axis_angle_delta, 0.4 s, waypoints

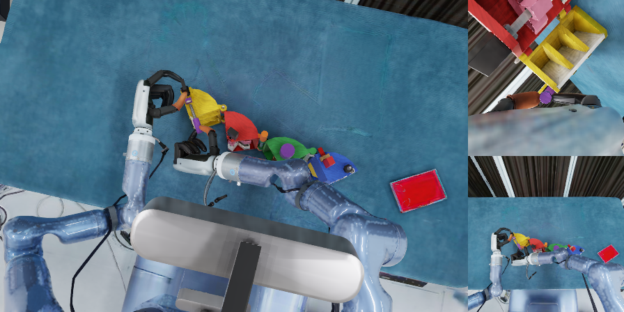R 435 132 148, 92 28 -27, -39 64 -66, 14, tips 4 103 105, -8 117 132, -13 79 74, -29 85 66, -47 88 59. L 507 181 203, 53 -83 17, 84 55 2, 25, tips -2 102 112, 15 127 134, 23 76 92, 36 81 76, 55 87 71. Camera 216 -5 1103, 18 4 -98, 23 -97 0

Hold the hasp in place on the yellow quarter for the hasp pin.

right position: 0.0 0.0 0.1; rotation: 0.67 -0.25 0.70 0.2; gripper: 0.0; thumb: 0.0 0.0 0.0; index: 0.0 0.0 0.0; little: 0.0 0.0 0.0
left position: 0.0 0.0 -1.0; rotation: -0.79 0.10 -0.60 0.3; gripper: 0.0; thumb: 0.0 0.0 0.0; index: 0.0 0.0 0.0; middle: 0.0 0.0 0.0
